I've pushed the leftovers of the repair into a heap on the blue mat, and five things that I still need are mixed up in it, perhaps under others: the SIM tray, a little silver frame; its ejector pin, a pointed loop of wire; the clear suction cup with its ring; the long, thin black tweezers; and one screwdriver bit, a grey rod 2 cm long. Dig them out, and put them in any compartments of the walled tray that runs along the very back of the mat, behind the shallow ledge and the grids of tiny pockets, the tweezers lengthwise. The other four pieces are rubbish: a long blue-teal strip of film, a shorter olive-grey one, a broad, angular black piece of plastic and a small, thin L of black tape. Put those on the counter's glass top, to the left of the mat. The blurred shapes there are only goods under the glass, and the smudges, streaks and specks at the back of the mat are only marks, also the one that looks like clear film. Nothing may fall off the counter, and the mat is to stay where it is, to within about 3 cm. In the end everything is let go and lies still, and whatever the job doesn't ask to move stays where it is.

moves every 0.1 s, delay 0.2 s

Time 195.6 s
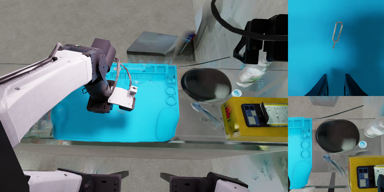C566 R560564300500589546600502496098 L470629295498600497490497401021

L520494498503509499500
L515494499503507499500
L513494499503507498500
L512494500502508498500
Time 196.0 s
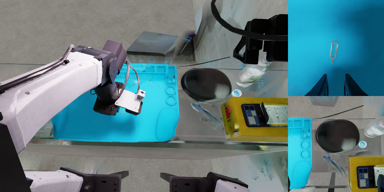C566 R560564300500589546600502496098 L475629294498600498481497402021

L512494499502509499500
L513494499502511499500
L512494500502510499500
L509494501502508499500
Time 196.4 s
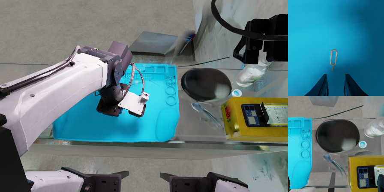C566 R560564300500589546600502496098 L478629293498600498475498403021

L506494502502505499500
L504494503502504499500
L504494503502503499500
L504494503502503499500
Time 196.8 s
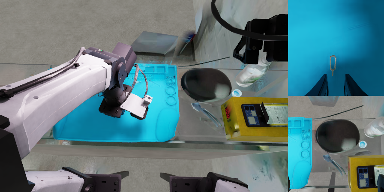C566 R560564300500589546600502496098 L480629292498600498470498405021

L504494503502503499500
L504494503502502499500
L503494503
L502495502
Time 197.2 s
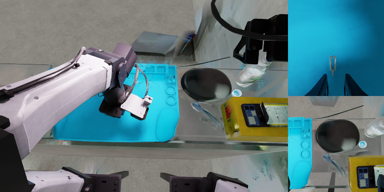C566 R560564300500589546600502496098 L480629292498600498469498405021

L501496501
L500497500
L500498500
hold
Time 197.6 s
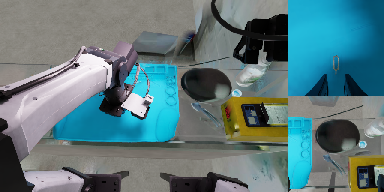C566 R560564300500589546600502496098 L481628293499600500468499405021

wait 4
L500507499
L500512499500501499500
L499516498
L498519497
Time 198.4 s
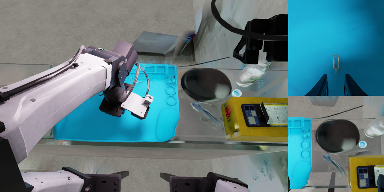C566 R560564300500589546600502496098 L481628293499600500468500405021

L499518496
L500517498
L500518499499501500500
L500519498
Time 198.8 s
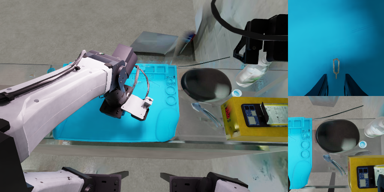C566 R560564300500589546600502496098 L481630293499600502467501406021

L500518497
L499517496497501501500
L499516496497500501500
L498515496497500501500
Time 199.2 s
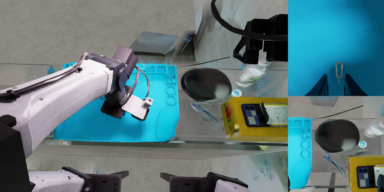C566 R560564300500589546600502496098 L481632294500600503466503406021

L498514495497500501500
L498513494497500501500
L497513494497500501500
L497512494496500501500
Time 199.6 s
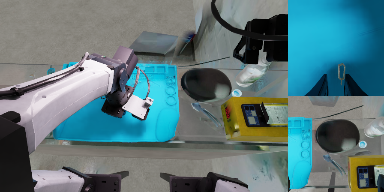C566 R560564300500589546600502496098 L481633295500600503466503406021

L498510495497500501500
L499506498
L500502499
hold
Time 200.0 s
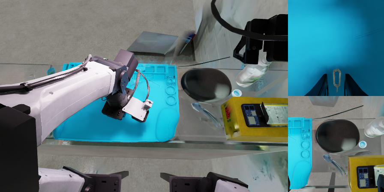C566 R560564300500589546600502496098 L481635293499600500466500406021

hold
L500500500500500499485
L500500500500500499485
L501500499500500500494
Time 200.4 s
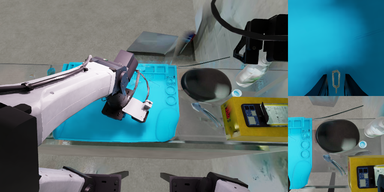C566 R560564300500589546600502496098 L481636293499600500466500406017

L501500499
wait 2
L500495500
L501490502
L501480500
L500469499
L500471501
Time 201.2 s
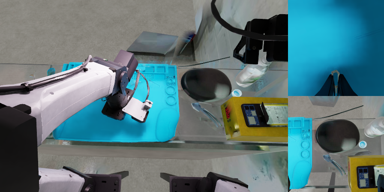C566 R560564300500589546600502496098 L480635293499600500465500406007

L500477501
L500486500
L500490500
L501490502
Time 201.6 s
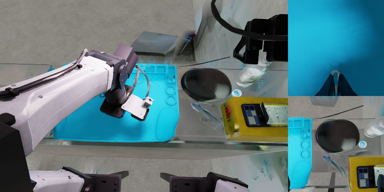C566 R560564300500589546600502496098 L480630293499600499465499406007

L502490502
L502491503
L501493503
L501496502
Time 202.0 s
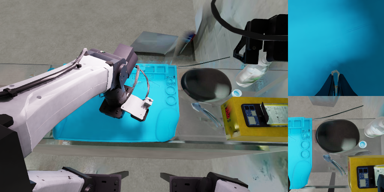C566 R560564300500589546600502496098 L480629292498600499465498406007

hold
hold
hold
hold
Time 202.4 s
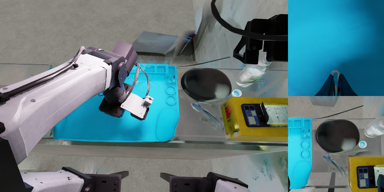C566 R560564300500589546600502496098 L480628293499600500466500406007

L505500508500498499500
L509500516500496499500
L516500526500494500500
L519504530498493500500
L521506530497493501500
L520506529497492501500
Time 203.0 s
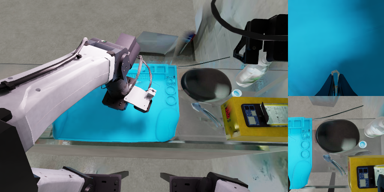C566 R560564300500589546600502496098 L484626299500600503469503405007

L520506529497492501500
L520506528497492501500
L519506528496492501500
L519507528496492501500
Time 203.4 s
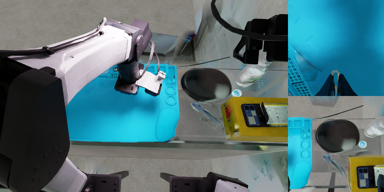C566 R560564300500589546600502496098 L490625310500600503475503403007

L519508528496492501500
L520509526496492502500
L520510525495492502500
L520510525495492502500
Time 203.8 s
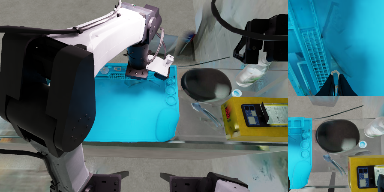C566 R560564300500589546600502496098 L498624323501600504483504402007

L516515523495492502500
L512519518495493502500
L509522512494494502500
L506520504494496502500
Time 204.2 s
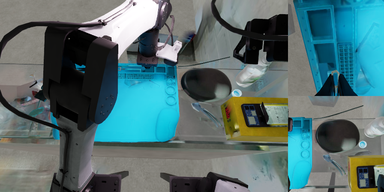C566 R560564300500589546600502496098 L505624335501600505490505401007

L504522500495497502500
L502523497496497502500
L503524498496497502500
L502525499497497501500
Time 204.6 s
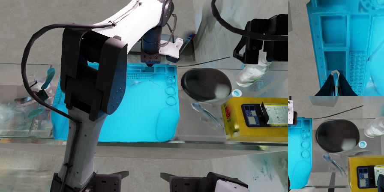C566 R560564300500589546600502496098 L507626338501600503495503400007

L502527500497498501500
L502526501
L502526500497499501500
L502527499497499501500
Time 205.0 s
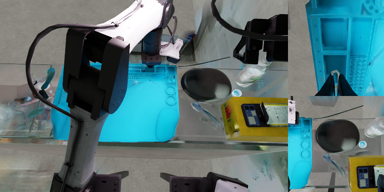C566 R560564300500589546600502496098 L507629338500600502497502400007

L502527499497500502500
L502524499497500501507
L501522498497500501507
L501520498497500501505
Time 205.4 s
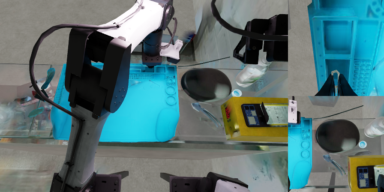C566 R560564300500589546600502496098 L508631339500600502498502400008

L501519498
L501519498497500501500
L501519498497500501500
L500517498
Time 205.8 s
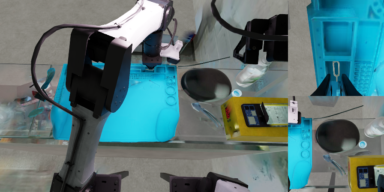C566 R560564300500589546600502496098 L508631339500600502498502400013

L500510498
L500504498
hold
hold
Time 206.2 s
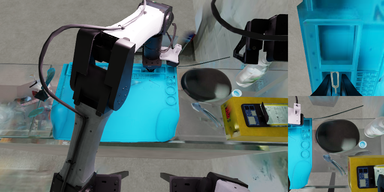C566 R560564300500589546600502496098 L508636338499600500498500400013

L501497500
L502493502
L503489503
L503484504
L502476502
L499470500
L497466496499500501529
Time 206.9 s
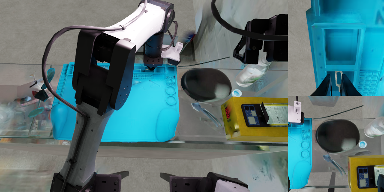C566 R560564300500589546600502496098 L509634340500600500498500400013

L495466492498500501529
L491468485497500502540
L489467481498500502528
L486465477499500501540
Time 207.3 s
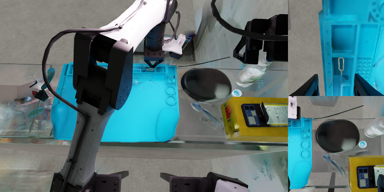C566 R560564300500589546600502496098 L509626340500600501498501400048

L484461475502500500531
L488463482503500499518
L493469492504500498500
L497479501504500498500
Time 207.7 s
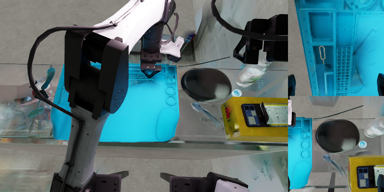C566 R560564300500589546600502496098 L506622333498600496498496400097

L497485500
L497485500
L497485500
L498486500
L498487499
L498490499
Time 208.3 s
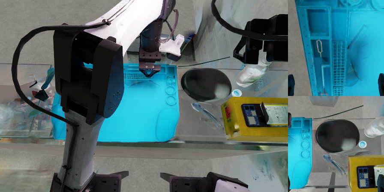C566 R560564300500589546600502496098 L505618332499600498498498400098

L499495499
hold
L499502501
L500502501
